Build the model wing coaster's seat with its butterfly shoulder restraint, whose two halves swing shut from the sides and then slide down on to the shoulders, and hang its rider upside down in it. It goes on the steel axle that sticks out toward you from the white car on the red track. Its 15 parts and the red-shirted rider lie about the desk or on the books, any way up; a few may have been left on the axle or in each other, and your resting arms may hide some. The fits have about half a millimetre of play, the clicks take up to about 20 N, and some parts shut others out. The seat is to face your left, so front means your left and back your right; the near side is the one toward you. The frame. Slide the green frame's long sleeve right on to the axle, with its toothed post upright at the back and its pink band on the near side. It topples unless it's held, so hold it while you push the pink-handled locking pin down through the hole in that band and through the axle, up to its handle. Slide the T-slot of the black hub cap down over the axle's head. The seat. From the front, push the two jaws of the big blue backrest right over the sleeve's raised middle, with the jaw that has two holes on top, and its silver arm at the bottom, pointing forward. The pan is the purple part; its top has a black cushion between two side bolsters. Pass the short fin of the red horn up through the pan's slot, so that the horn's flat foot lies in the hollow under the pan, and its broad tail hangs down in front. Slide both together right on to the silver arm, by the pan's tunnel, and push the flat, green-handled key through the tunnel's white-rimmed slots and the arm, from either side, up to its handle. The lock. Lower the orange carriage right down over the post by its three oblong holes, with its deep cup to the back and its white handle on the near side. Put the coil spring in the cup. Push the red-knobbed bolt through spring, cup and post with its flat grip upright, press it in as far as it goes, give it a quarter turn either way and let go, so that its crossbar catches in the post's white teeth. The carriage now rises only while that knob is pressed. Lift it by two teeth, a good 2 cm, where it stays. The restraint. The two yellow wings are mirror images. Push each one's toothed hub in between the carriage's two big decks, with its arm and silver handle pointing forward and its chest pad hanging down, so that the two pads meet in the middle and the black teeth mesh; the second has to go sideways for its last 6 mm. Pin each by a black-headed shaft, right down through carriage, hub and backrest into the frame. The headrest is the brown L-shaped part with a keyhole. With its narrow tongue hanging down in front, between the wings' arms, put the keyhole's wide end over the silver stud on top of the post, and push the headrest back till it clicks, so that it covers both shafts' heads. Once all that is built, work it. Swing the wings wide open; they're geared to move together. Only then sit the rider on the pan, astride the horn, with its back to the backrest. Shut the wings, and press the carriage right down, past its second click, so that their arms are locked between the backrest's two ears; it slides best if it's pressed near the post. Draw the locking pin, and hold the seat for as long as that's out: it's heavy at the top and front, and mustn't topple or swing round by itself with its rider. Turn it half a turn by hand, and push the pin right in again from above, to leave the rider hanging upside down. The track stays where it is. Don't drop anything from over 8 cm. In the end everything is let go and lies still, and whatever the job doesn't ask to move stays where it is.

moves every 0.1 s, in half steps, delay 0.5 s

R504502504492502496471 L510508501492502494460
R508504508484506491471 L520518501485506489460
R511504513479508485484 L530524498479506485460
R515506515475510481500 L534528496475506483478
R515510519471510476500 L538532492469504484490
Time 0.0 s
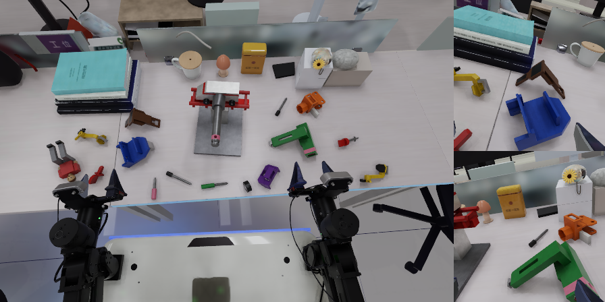C567 R563662304487506599597522511088 L414668296492513599597479510088

R515512523471510474500 L541536490465504486500
R517514525471510472500 L541536484462504490500
R515516525471508472500 L541536480462504492500
R515516525471506472500 L541534476462502498500
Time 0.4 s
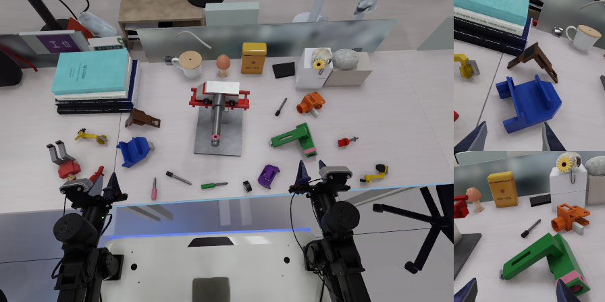C567 R565663306492521597599516505060 L420673295500527596596472508034

R513518527469506472500 L539534472462502504500
R511520527469504470500 L538530468465502512500
R511522527471504470500 L536528464467502518500
R511526527471502470500 L532522464473502525500
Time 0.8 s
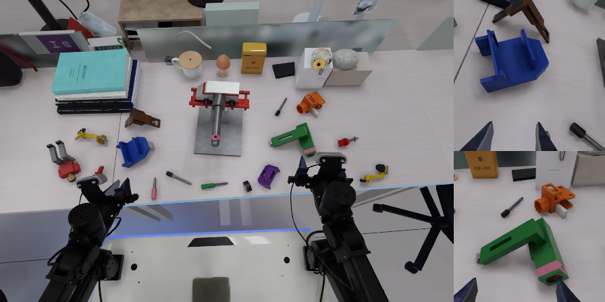C567 R567666310502541591600500498060 L429680292507550586594468511032

R511526529471502470500 L528516463478502529500
R509528528472500468500 L522508469488504531500
R509530526474498469500 L517502475494504530500
R507518514483498479500 L507498486499500520500
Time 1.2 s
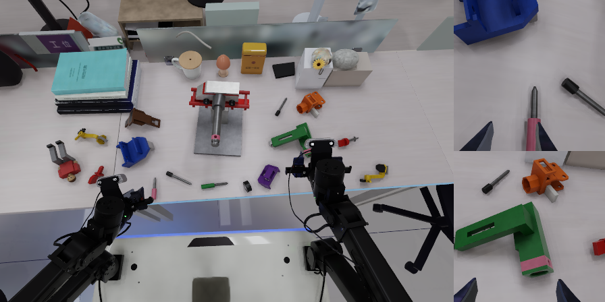C567 R569671316512557581598482498060 L438687286508571570597478512032

R505514512485500481500 L496494498504496508500
R505516514485500481500 L490494501504496504500
R505518512485498481500 L492494504
R506512508489498485500 L492496504
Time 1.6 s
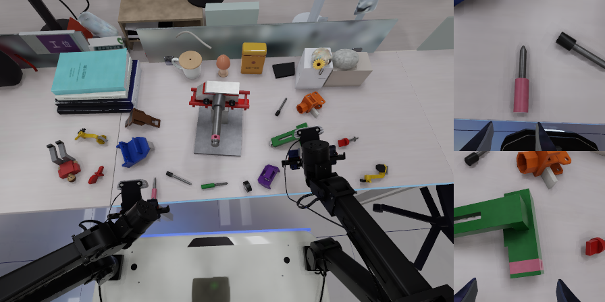C567 R570677322523568569593464503060 L445690279497579561600498507032

R504508508491500488500 L494496502
R504508506491500488500 L496496502
R504510506491500488500 L496498502
R506510504491498488500
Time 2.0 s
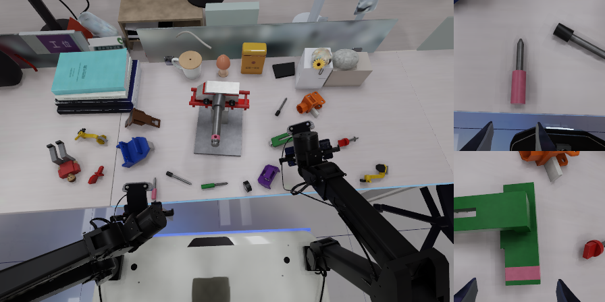C567 R570681324530572563589456508060 L445690278495579561600501508032

R506510506491498488500
R504504504492500492500
R504500500496500494500
R504498498
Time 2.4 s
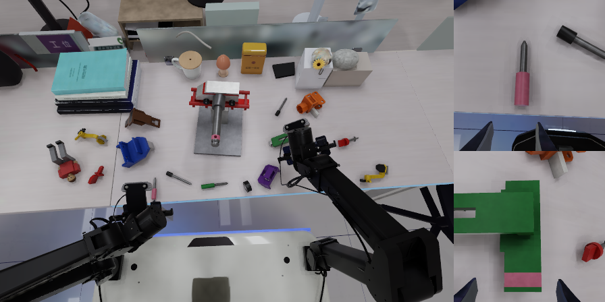C567 R570683326533574559587451512060 L445689279494578562600502508032

R504498498
R504498496
R504498496
hold
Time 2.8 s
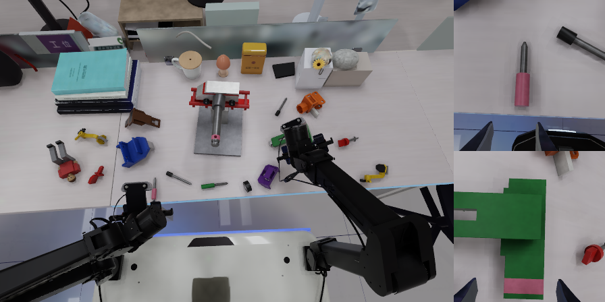C567 R571685327536575556585449515060 L445689279493578562600502508032

hold
hold
hold
L499520516502502500500
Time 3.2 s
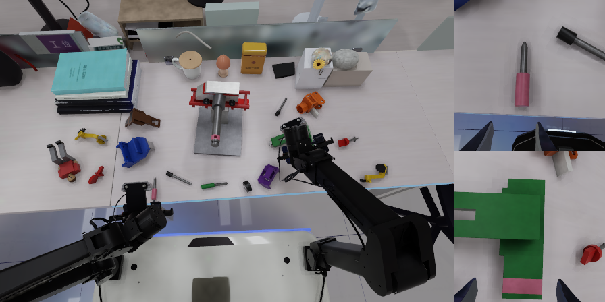C567 R571684327536574556584448515060 L444689279493578562600502508032

L499536528504502502500
L505528524
L509522522
L507522520502504496500
L507524518
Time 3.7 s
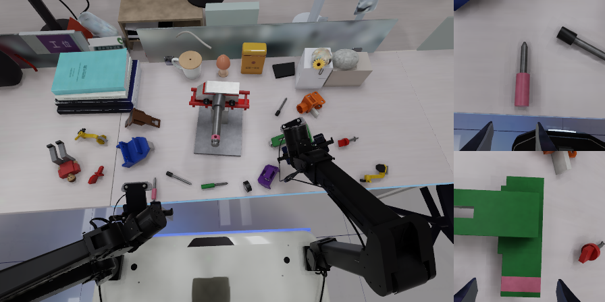C567 R571684327537574556584447515060 L444690279493578562600502509032

L509518516
L509512512
L507510510
L506512508
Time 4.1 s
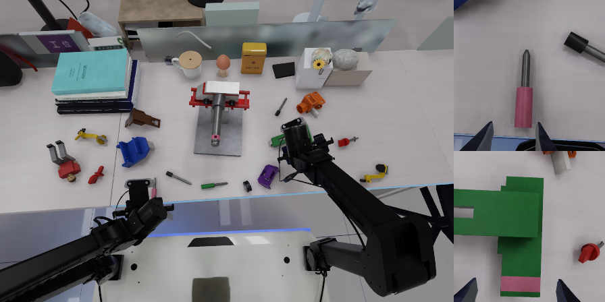C567 R571684327537574556584447515060 L443696284492577564600504509032

L506514508
L507514510
L507510510
L508506506500502498469
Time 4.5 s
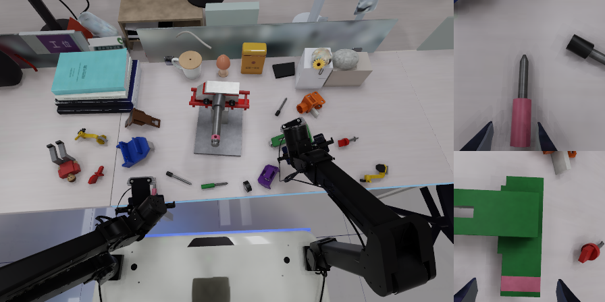C567 R571684327537574556584447515060 L443698286492576564600503508032

L506504502500502498469
L506502500500502498484
L506500500500502498487
L504500500500502498487
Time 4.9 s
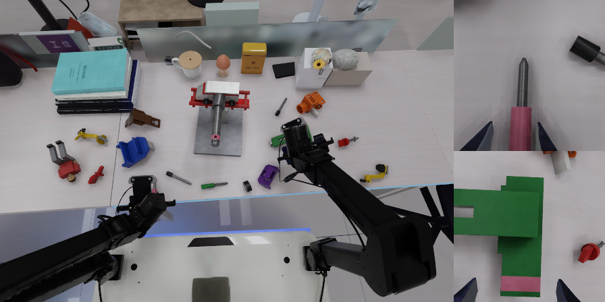C567 R571684327537574556584447515060 L443701288492576564600503508032

L504500500500500498487
L504500500
hold
hold
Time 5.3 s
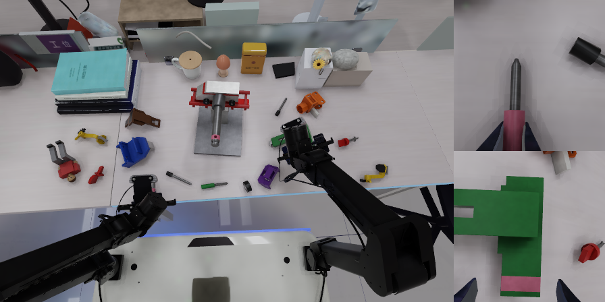C567 R571684327537574556584447515060 L443701288492576564600503508015

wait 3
R507518516
R515530529502500500500
R511526527
R507520526
R505522526
R505524522
R505516520
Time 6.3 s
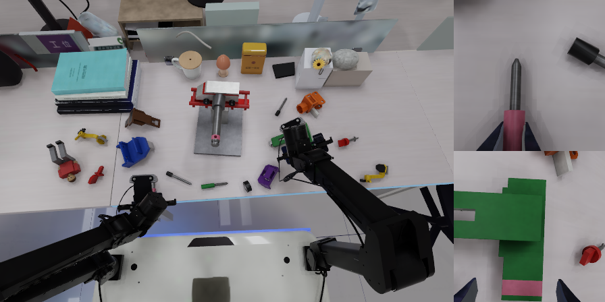C567 R572687328538574556583446515060 L443701288493576564600503508015

R501512516
R501512512
R501510514
R503512514
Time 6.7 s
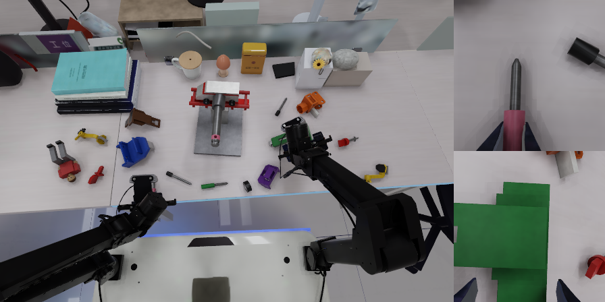C567 R574691332538574556583446515060 L443701288493576564600503508015

R501512514
R501510514
R499506512504498504460
R497502510504498504460
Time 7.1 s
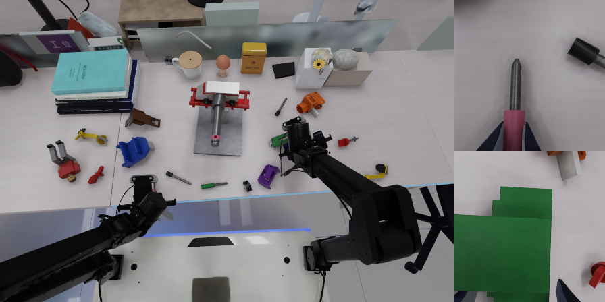C567 R575693334538574556583446515060 L443701288493576564600503508015

R496502506502498504460
R496502504500498504460
R496502504500500504460
R496502504500500502460
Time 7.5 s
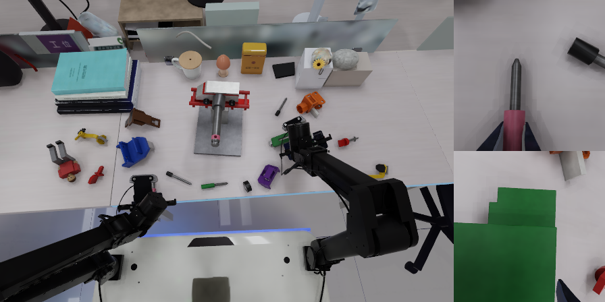C567 R576695335537573557583446515044 L443701288493576564600503508015

R496502502
hold
hold
hold
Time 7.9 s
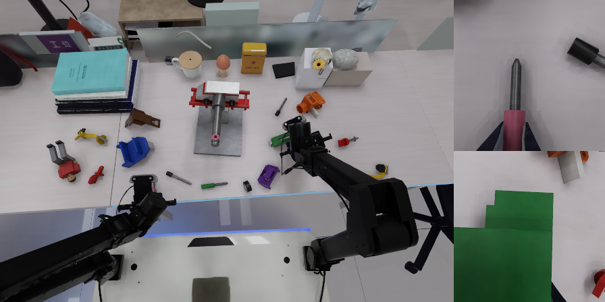C567 R576695336537574557583446515043 L443701288493576564600503508015

R500470500 L500472500
R500440500 L498444498
R490422497510502505490 L504432504500504492490
R480418497519506511490 L510440507497508486490
R468444490523508521490 L523456515499514478490
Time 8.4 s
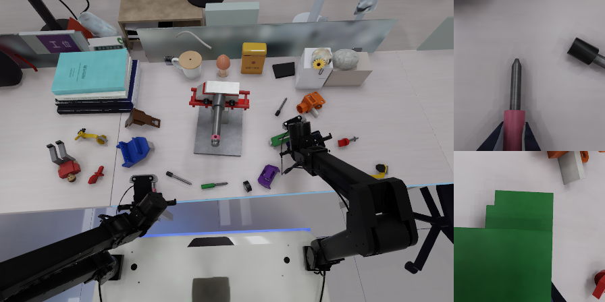C567 R576695336536574556583447516043 L444700288493577564600503508015

R456464490525506529490 L531470524505518472490
R453474488526508533490 L535468528512522469490
R452474490528508535490 L534460532518524469490
R452470492528508537490 L532452532522526471490
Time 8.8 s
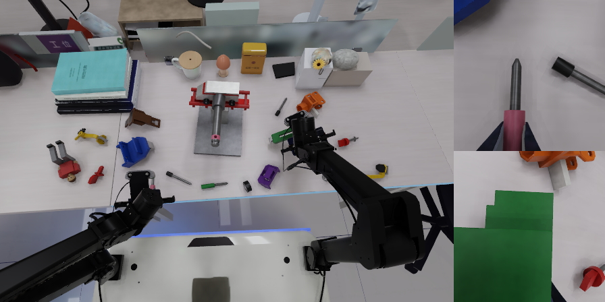C567 R574685335533574558586451513043 L446689290500576564600495506015

R454468492528506537490 L529446530525526475490
R452468490526506539490 L525438527529526477490
R453468488526506539490 L521436525533526480490
R453468486524504541490 L515434519535526484490
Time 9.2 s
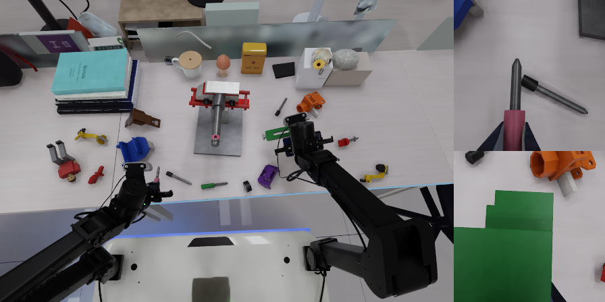C567 R565682331520572566595469506043 L451683294522571567597476494015

R455468484522504543490 L513432515537526488490
R455468484520502543490 L509430511541524490490
R455468482520502543490 L506430508540522492490
R455468480518500545490 L504430502542522496490
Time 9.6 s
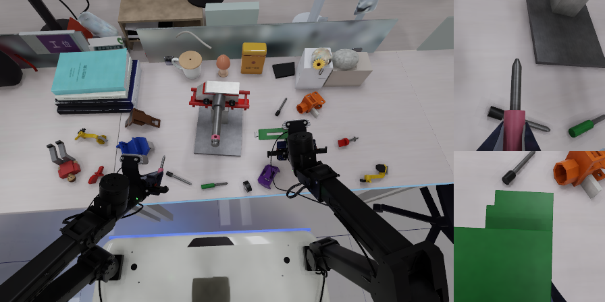C567 R555680327505567574600492500043 L455674300543555572590463475015

R457466478516500545490 L502432498542522498490
R457466476514498545490 L500436492542520502490
R457466476514498545490 L499438490544520502490
R459468474512496545490 L497442486544518504490
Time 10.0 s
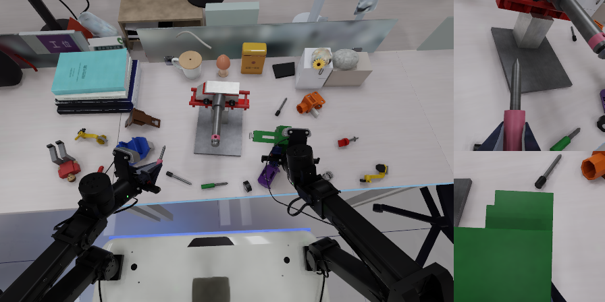C567 R546678322489560579598519500043 L456662302556535575582464455015

R461466472510496547490 L497444482544518508490
R461466470508494546490 L499450480542516510490
R462466468508494546490 L499458480538514510490
R462466468506492546490 L499474486524508505490
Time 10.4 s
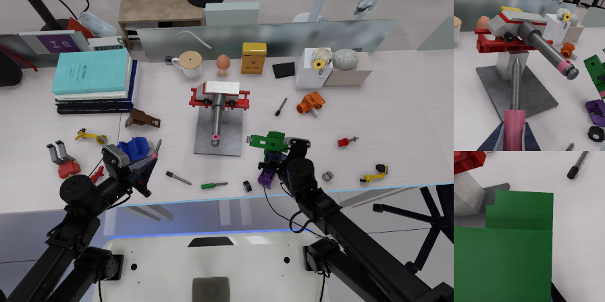C567 R538675315472551581590545503043 L456651302566516574575477438015

R461464470506492546490 L500486492512504503490
R459462472504490544490 L500496498
R457460472502488544490
R451456473500486544490
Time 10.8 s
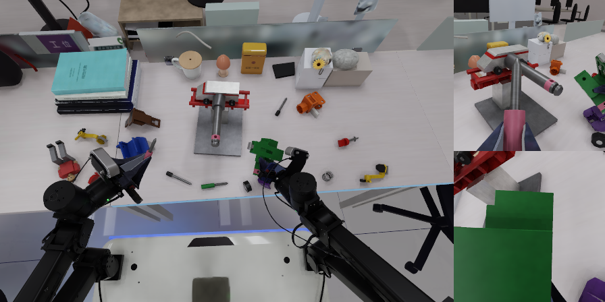C567 R530673307454540579571570506043 L455642299573501569569498427015

R449454475500486546490 L500496498
R441448479500486546490
R435446481498486544490
R431444484498486542490
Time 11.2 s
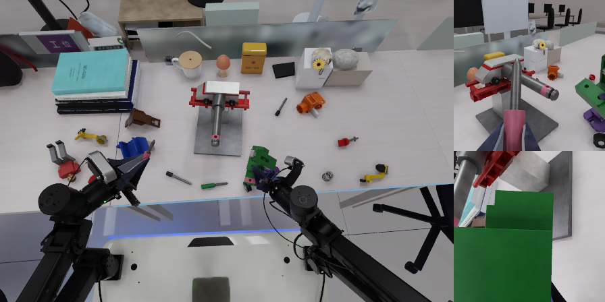C567 R523671301441531575553584507043 L455641298573500568568500427015

R429446486498486540490
R444446493502490534490
R454450498502494530490
R458456500501494528490
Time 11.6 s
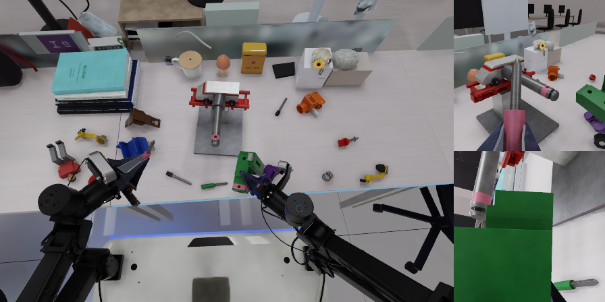C567 R510668294426519564528596504043 L455641298573499568568501427015

R462460498501494526490
R474462499503496520490
R487464511505498516490
R495470520507500512490
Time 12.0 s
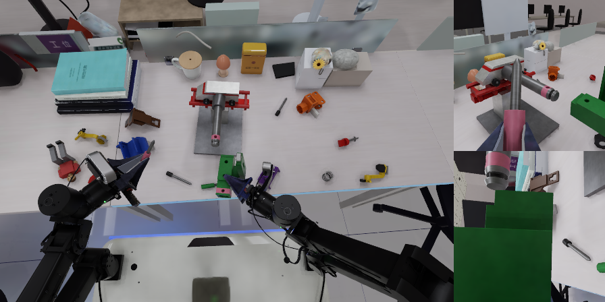C567 R499665292419511557513599500043 L455641298573499568568501427015

R497472520508500508490
R499472520510502509490
R497474518508502508490
R497476518508502508490
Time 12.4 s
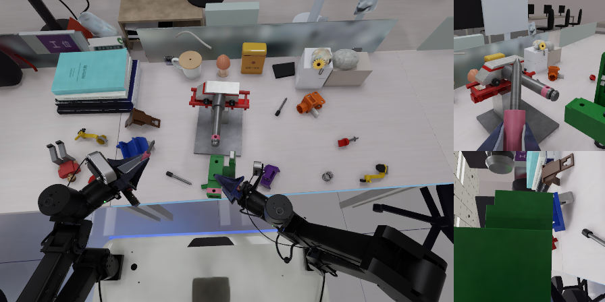C567 R495663291416507554506600497043 L455641298573499568568501427015

R499472518508500508490
R499472512510500509490
R500474506510502507490
R500474504510502507490
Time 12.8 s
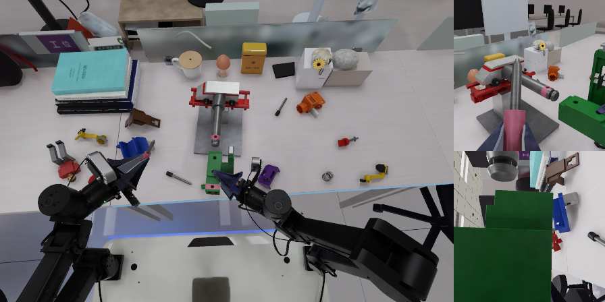C567 R494664295416506553505600496043 L455641298573499568568501427015

R500474504508502506490
R500472504510502507490
R500474504508502506490
R502478504508502504490
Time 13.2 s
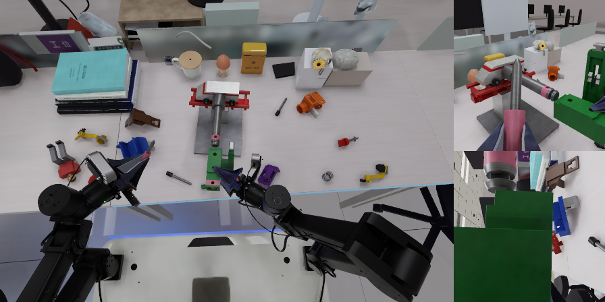C567 R494663297416505554504600496043 L455641298573499568568501427015

R502486502506502502490
R502494502
hold
hold
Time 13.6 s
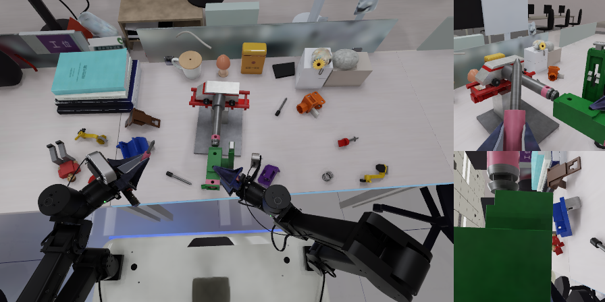C567 R494662297416503554502600497043 L455641298573499568568501427015

hold
hold
R498498500
R494496500502498500490
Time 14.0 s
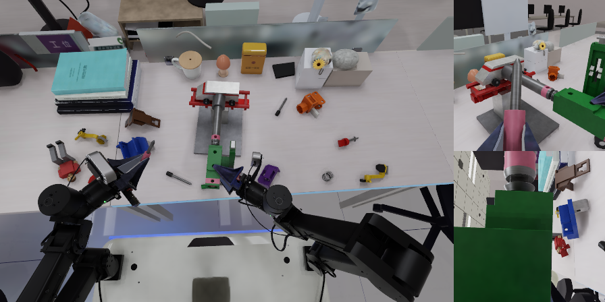C567 R494660297416501554501600500043 L455641298573499568568501427015

R494498500
hold
R498502504
R500500508
R498500508
R500502508
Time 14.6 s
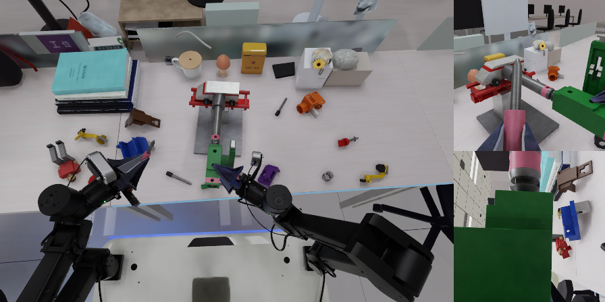C567 R494659298416500554500600501043 L455641298573499568568501427015

R500502508
R498500508
R498500508
R498502508
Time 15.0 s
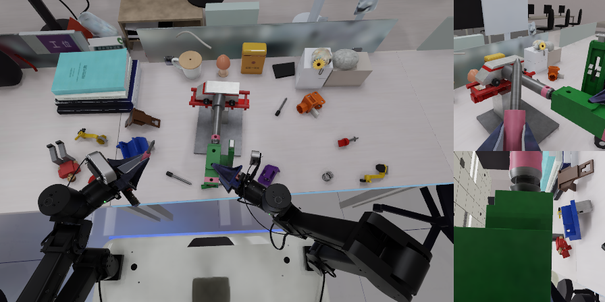C567 R493659299416500554500600501043 L455641298573499568568501427015

R500502508
R500502508
R498500508
R498500508
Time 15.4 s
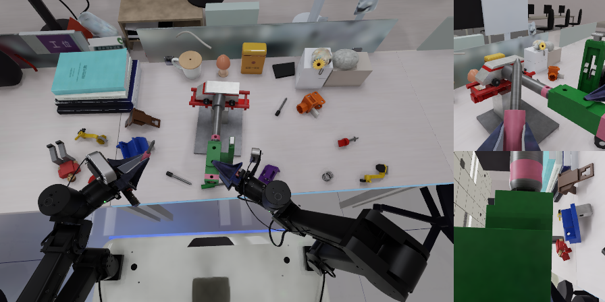C567 R493659300416500554501600501043 L455641298573499568568501427015

R499500510
R499500512
R497502512
R497502514
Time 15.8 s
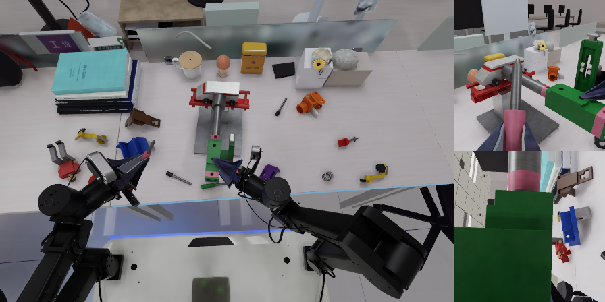C567 R494659302416500554501600501043 L455641298573499568568501427015

R497500512
R497500510
R499502510
R499502512
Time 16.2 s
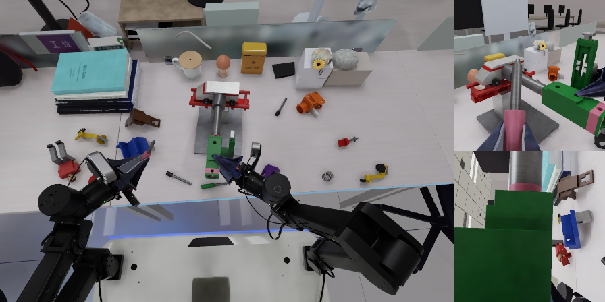C567 R494659306416500554501600501043 L455641298573499568568501427015

R497500512
R497500510
R497500510
R499500512
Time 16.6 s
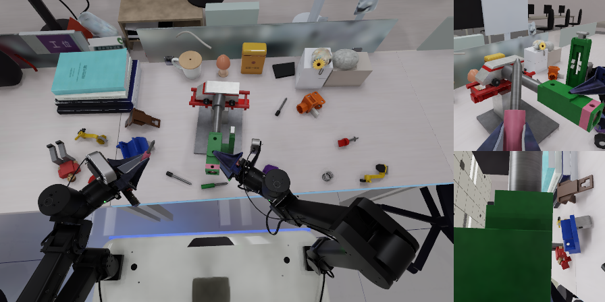C567 R494659308416500554501600501043 L455641298573499568568501427015

R497500514
R497502514
R497500512
R499500510
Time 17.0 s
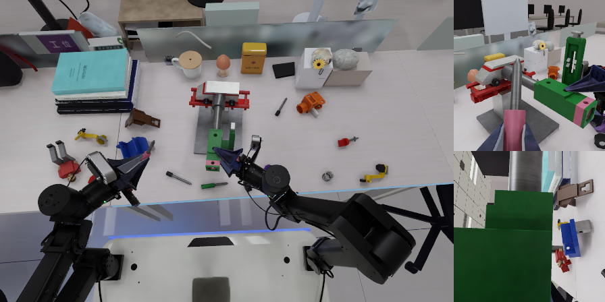C567 R494659311416500554501600501043 L455641298573499568568501427015

R499500512
R497500512
R497500512500498500490
R497500512
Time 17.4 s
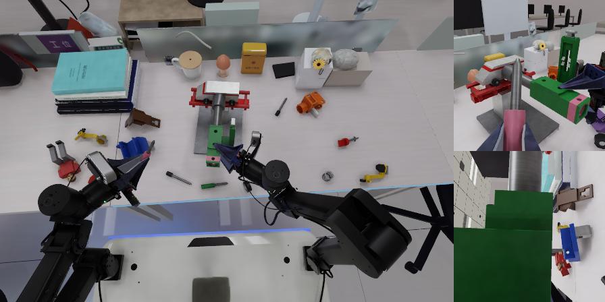C567 R494659314416500554501600501043 L455641298573499568568501427015

R499500512
R499500514
R499500514
R499500514
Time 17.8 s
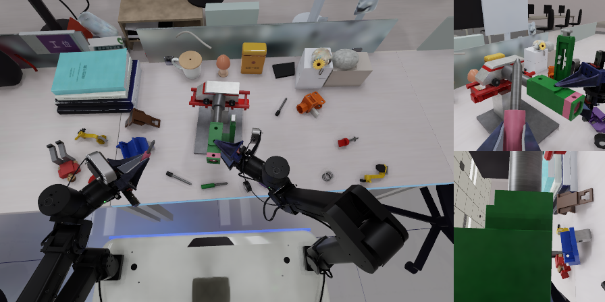C567 R494659316416500554501600501043 L455641298573499568568501427015

R499500512
R497500512
R497500514
R499500516
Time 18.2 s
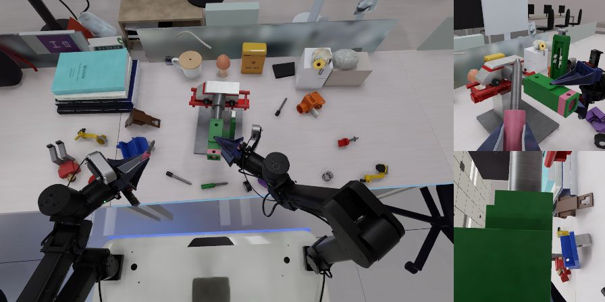C567 R495659319416500554501600501043 L455641298573499568568501427015

R499500514
R499500512
R499500512
R499500514
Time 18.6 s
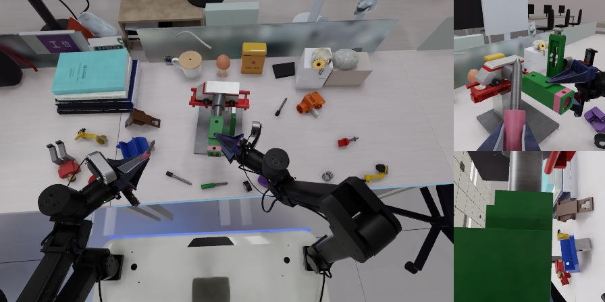C567 R495659322416500554501600501043 L455641298573499568568501427015

R499500514
R499500514
R497500512
R497500512
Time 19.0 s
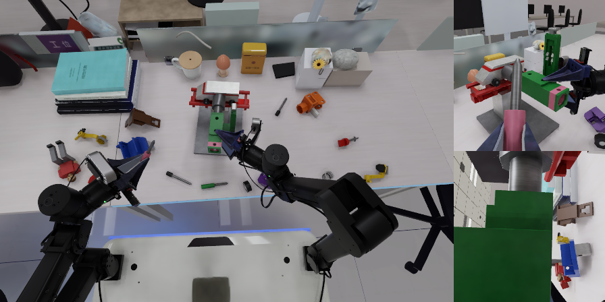C567 R495659325416500554501600501043 L455641298573499568568501427015

R499500514
R499500514
R497500514
R497500512
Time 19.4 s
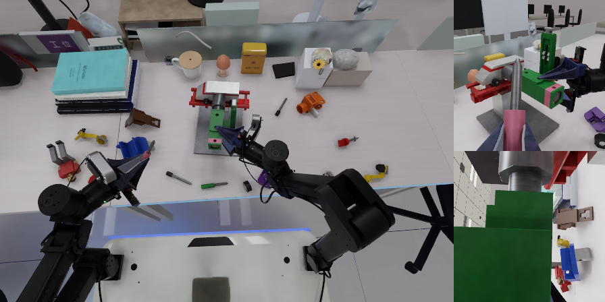C567 R495659328416500554501600501043 L455641298573499568568501427015

R498500506
hold
hold
hold
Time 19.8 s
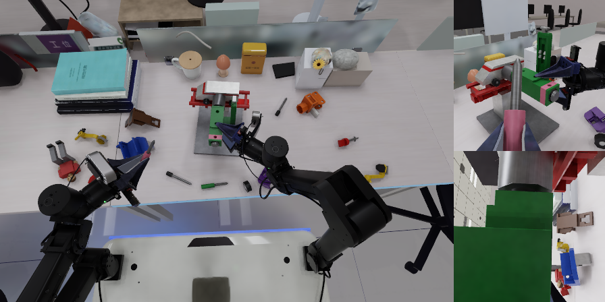C567 R495659331416500555501600501043 L455641298573499568568501427015

hold
hold
R502500504
R502500504
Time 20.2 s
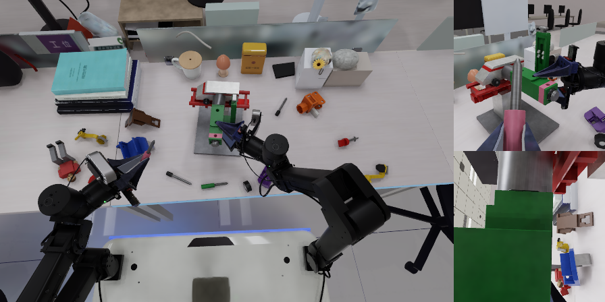C567 R495659331416500554501600501043 L455641298573499568568501427015

L504494506490502495490
L505488512482502491490
L509482516475502487490
L511480519467504484490
L513480523463504482490
L515480523461502480490
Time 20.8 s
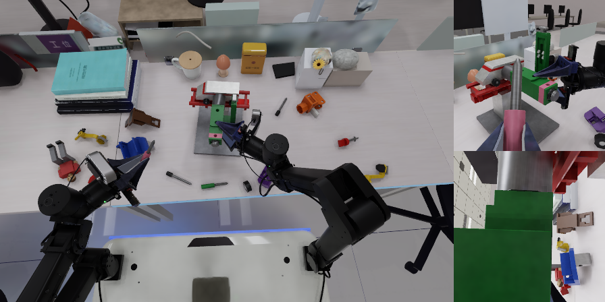C567 R495659331415500553501600501043 L455640298574499568568501426015

L517482521459502482490
L515480523459502482490
L515484523457500482490
L517486521457500482490
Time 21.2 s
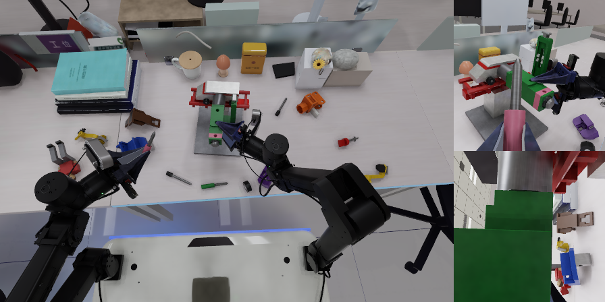C567 R495659331415500553501600501043 L457636302575505566566481427015

L519486519459500484490
L517486521459498484490
L517486519457498484490
L519486519457498484490
